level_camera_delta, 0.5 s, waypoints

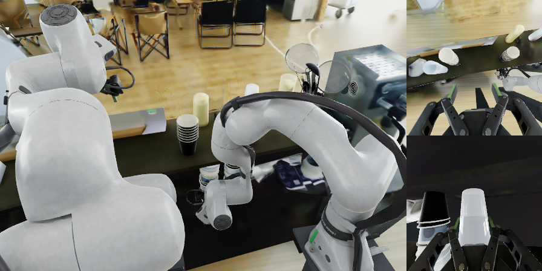R 34 1116 981, -13 46 88, -99 -2 -14, 71. L -301 491 768, -8 88 48, 99 0 17, 91. Camera 1209, 1 63 78, 100 -1 0

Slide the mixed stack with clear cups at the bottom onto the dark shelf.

R494516524499498497460 L500500500500500500501
